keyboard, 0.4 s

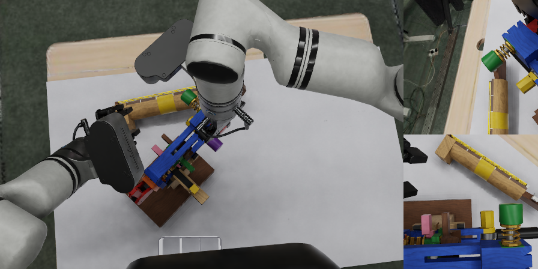R 31 742 158, 4 100 -4, 70 1 72, 18. L -125 747 166, 29 80 52, 27 45 -85, 33. Camera 1018, 0 98 19, 100 0 0

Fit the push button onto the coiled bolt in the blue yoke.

R> x18 L> a14 f13 s3 k4 q15
